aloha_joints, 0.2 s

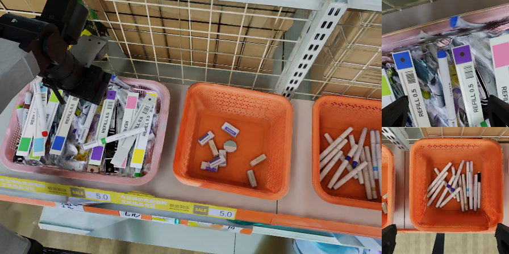R joints -13 74 90 -79 -7 -12, 272 -353 298, 46 1 -89, 1 -100 -1, 90. L joints -9 101 89 -67 0 4, 365 251 163, 19 -3 -98, -22 -97 -1, 71. Camera 53 -14 803, 37 5 -93, 13 -99 0
[-0.160, 1.760, 1.551, -1.165, 0.001, 0.065, 0.79, -0.227, 1.295, 1.574, -1.387, -0.116, -0.211, 1.00]

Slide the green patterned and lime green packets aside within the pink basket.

[-0.086, 1.666, 1.502, -1.176, -0.006, 0.098, 0.80, -0.227, 1.295, 1.574, -1.387, -0.116, -0.211, 1.00]
